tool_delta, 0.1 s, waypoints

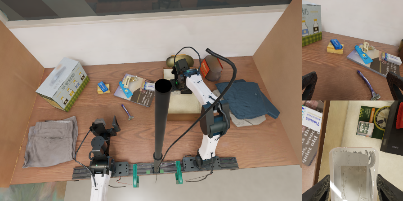R 132 854 540, -16 94 31, 98 11 19, 58. L -253 835 328, -7 16 98, 98 -19 10, 94. Camera 1007, -1 88 47, 100 2 0

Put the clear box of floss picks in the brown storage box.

R488521519497501514496 L500500500
